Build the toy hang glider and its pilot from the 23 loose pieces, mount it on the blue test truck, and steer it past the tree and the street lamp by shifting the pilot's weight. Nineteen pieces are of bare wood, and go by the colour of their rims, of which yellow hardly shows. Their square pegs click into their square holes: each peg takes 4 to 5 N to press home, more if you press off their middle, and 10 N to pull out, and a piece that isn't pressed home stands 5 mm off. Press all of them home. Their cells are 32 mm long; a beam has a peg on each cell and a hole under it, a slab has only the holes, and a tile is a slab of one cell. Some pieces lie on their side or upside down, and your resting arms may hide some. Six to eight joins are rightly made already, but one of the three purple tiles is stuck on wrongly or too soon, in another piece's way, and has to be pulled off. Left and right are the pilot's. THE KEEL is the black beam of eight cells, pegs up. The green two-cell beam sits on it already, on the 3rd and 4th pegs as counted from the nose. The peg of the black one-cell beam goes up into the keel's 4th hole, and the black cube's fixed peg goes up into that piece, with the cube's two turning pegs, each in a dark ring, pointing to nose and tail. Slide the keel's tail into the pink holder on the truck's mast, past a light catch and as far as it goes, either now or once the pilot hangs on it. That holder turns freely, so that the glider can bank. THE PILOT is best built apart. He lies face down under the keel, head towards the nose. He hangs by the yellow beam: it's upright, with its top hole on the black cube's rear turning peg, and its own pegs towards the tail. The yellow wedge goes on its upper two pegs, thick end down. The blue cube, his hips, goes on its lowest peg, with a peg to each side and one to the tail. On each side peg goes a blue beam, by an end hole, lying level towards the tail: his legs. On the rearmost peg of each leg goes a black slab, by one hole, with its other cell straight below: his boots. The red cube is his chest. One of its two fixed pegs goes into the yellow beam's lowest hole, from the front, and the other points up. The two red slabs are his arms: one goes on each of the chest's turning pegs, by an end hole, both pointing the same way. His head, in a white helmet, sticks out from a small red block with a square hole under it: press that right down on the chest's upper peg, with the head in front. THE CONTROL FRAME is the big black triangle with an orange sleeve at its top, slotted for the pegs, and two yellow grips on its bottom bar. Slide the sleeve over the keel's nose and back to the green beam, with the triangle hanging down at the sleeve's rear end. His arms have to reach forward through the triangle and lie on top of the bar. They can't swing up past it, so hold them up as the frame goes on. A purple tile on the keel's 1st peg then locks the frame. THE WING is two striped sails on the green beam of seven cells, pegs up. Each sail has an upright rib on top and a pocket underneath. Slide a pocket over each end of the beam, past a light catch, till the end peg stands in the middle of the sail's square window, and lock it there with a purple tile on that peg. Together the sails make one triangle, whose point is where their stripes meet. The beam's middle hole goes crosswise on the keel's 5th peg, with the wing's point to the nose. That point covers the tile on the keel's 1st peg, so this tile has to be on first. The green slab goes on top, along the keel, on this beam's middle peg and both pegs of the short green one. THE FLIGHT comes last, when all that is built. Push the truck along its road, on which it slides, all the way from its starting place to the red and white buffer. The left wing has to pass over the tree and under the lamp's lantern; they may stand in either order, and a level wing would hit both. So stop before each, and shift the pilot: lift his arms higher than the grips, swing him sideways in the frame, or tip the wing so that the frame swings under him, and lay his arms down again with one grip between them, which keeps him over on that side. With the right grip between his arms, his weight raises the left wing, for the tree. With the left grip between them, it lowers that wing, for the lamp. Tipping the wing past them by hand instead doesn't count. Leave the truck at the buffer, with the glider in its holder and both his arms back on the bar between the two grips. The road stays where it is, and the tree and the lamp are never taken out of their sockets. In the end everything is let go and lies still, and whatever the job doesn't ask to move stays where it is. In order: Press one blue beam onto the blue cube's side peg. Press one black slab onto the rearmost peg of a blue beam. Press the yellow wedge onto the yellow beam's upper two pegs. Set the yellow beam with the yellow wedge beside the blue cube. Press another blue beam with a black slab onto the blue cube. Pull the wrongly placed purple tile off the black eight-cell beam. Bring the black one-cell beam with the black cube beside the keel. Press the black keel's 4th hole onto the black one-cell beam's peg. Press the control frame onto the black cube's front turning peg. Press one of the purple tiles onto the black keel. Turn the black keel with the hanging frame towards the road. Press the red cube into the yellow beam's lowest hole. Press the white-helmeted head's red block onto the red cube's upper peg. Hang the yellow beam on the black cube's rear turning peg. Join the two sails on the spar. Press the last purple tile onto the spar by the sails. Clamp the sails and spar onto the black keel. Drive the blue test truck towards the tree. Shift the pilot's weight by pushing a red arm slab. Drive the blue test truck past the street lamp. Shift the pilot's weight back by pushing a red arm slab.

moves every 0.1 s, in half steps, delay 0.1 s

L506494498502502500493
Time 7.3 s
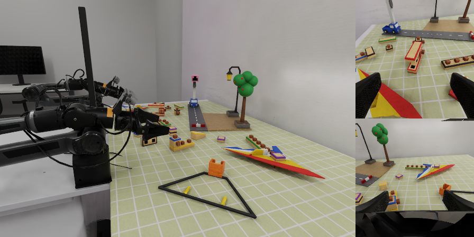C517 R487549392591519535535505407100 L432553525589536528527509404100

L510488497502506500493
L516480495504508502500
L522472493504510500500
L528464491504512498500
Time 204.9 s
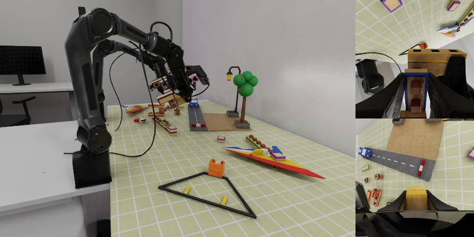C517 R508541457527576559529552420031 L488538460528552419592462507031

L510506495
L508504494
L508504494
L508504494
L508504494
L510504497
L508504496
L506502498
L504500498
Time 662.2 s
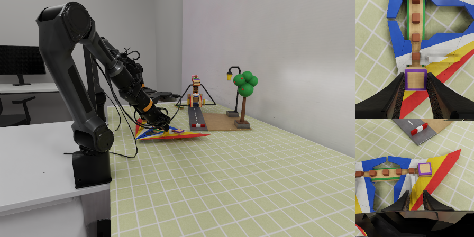C517 R485569438542574552579499438024 L461569474522596486442502419031

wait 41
L502506498
L502510498498500500490
L502510498
L502512498
L500516498
L500516500
L498516500
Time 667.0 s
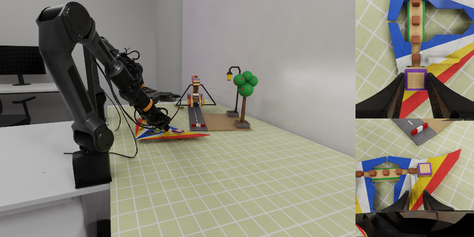C517 R485569438542574552579499438024 L461569474523596485442502419031

L496516500
L496516502
L496518502
L496518502
L496516502
L496516502
L496516502
L496516502
L496516502
L496514502
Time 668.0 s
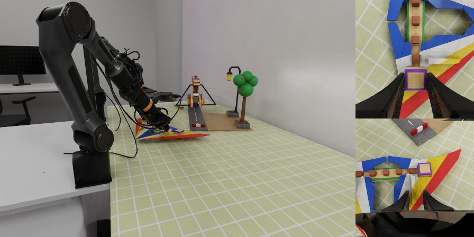C517 R485569438542574552579499438024 L461570474523596485442502419031

L498508500
hold
hold
hold
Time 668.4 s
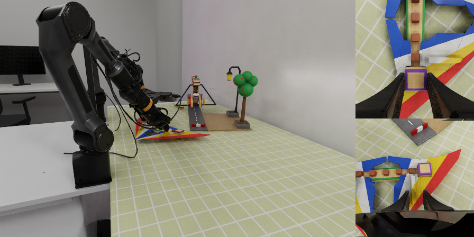C517 R485569438542574552579499438024 L461571474523596485442501419031

L500502500
L500504502
hold
hold
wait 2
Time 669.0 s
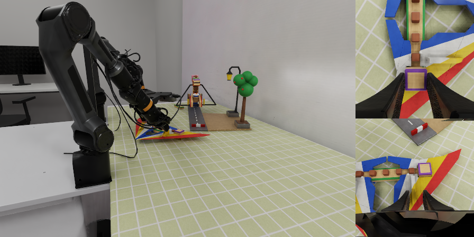C517 R485569438542574552579499438024 L461571474523596485442501419031

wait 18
L500502498
hold
L500504498
L502506498
L500506498
L500506498
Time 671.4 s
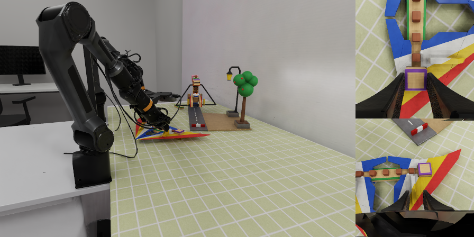C517 R485569438542574552579499438024 L461572474523596485442501419031

L500508498
L500508498
L498508500
L498508500
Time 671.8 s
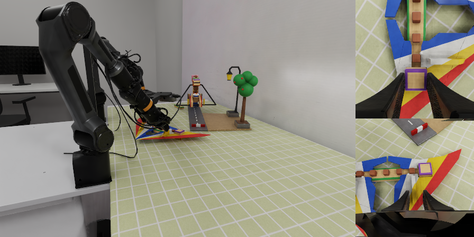C517 R485569438542574552579499438024 L462572474523596485442501418031

L498508500
L496508500
L496508500
L496508500
L496508500
L496508500
L498500500
L500492498
L500486498
L500480500
L500478500
L502476498
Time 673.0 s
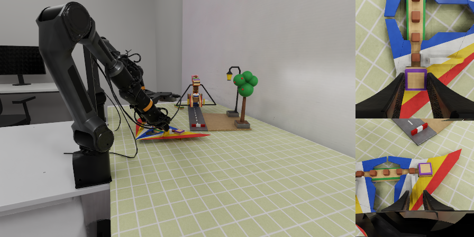C517 R485569438542574552579499438024 L461572474522596485442501419031

L504478498
L504480498
L504482500
L504482500
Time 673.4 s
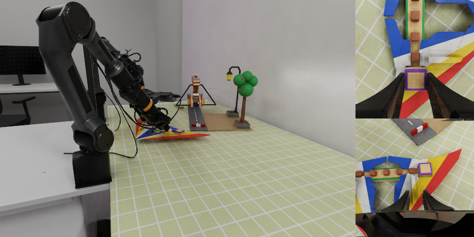C517 R485569438542574552579499438024 L461571474521597485442500419031

L504482500
L504482498
L504482498
L504484498
L504486500
L504486500
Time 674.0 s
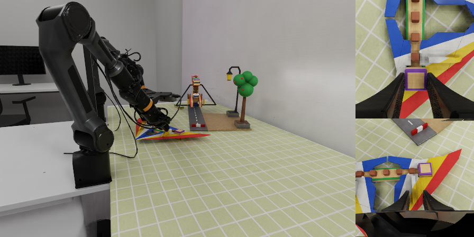C517 R485569438542574552579499438024 L461570474522597485442501419031

L504488498
L502492500
L502492500
L502492500
L502492500
L502494500
L502494500
L502494500
L502494500
L502494500
L502494500
L502494500
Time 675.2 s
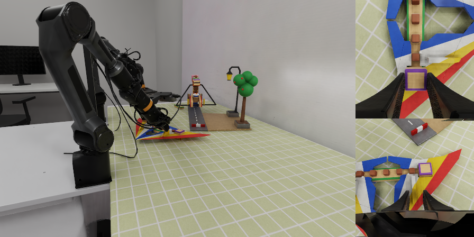C517 R485569438542574552579499438024 L461569474522596485442501419031

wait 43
L500506500
L500512500
L498516500
L496518502
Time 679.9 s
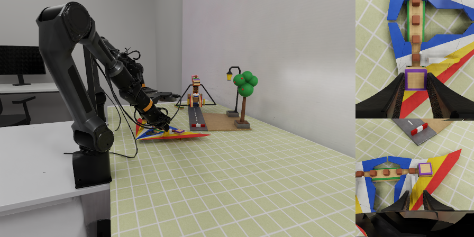C517 R485569438542574552579499438024 L462569474523596485442501419031

L496518502
L496516502
L496514500
L496514500
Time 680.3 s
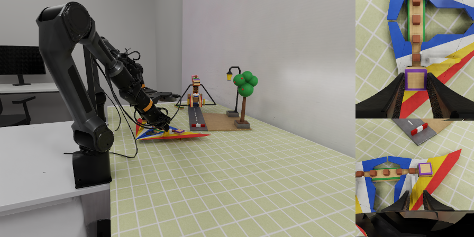C517 R485569438542574552579499438024 L462569474523596485442501419031

L496514500
L496512500
L496512500
L496512500
L498510500
L498510500
L498510500
L498510500
L498510500
L498508500
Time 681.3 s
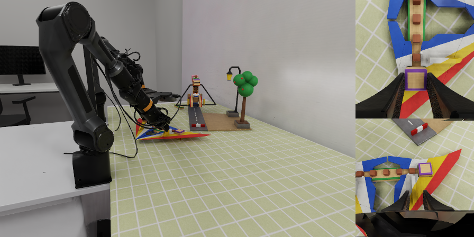C517 R485569438542574552579499438024 L462570474523596485442501419031

L498506500
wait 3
L498502500
L498502500
hold
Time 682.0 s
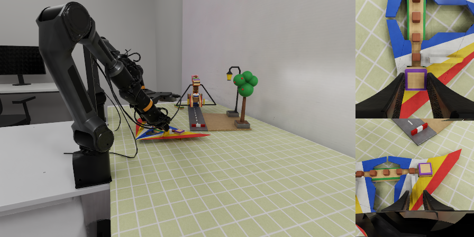C517 R485569438542574552579499438024 L461571474523596485442501419031

hold
hold
hold
hold
L500500498
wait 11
L500500498
hold
hold
hold
hold
hold
hold
L500504498
L500506498
L500508498
L500508500
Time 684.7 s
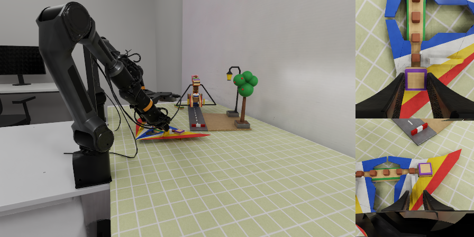C517 R485569438542574552579499438024 L462572474523596485442501418031

L498508500
L498508502
L496508502
L496508502
L496508502
L496508502
L496508502
L496508502
L496508502
